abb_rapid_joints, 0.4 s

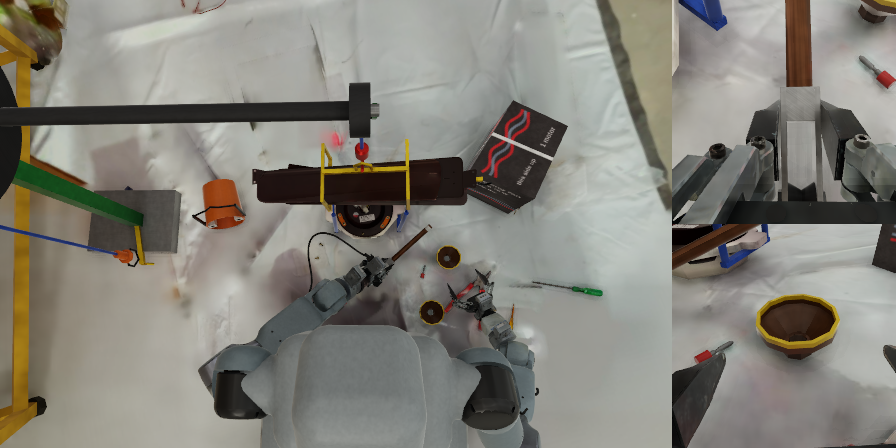R joints -96 71 41 63 15 39 -41, 244 -316 72, 83 41 -38, 45 -89 1, 101. L joints 69 -67 20 -86 -13 17 5, 290 -86 65, 41 -62 -67, -77 -63 11, 23. Camera 127 -7 1591, 19 7 -98, 1 -100 -6
T_ROB_R: MoveAbsJ [-95.7,71.2,40.9,62.9,14.7,38.6,-41.2], vmax, fine, tool0;
T_ROB_R: g_MoveTo 101.1;
T_ROB_L: MoveAbsJ [69.0,-67.4,19.6,-85.7,-12.6,16.8,5.0], vmax, fine, tool0;
T_ROB_L: g_MoveTo 22.9;

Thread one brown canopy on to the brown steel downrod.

T_ROB_L: MoveAbsJ [68.8,-71.1,19.4,-84.0,-11.8,18.1,4.2], vmax, fine, tool0;
T_ROB_L: g_MoveTo 0.0;
